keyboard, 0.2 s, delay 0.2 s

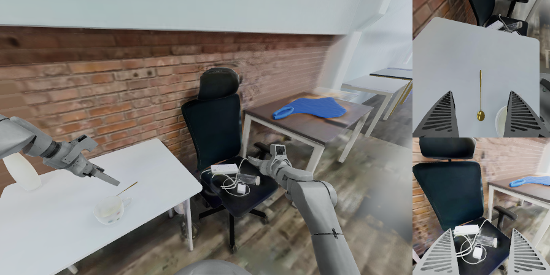R 274 507 651, 2 42 91, 100 0 -2, 119. L -423 512 533, 30 87 40, 81 0 -59, 119. Base. Camera 637, 0 51 86, 100 0 0

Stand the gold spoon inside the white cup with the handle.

R> x1 L> d4 f6 w4 x46
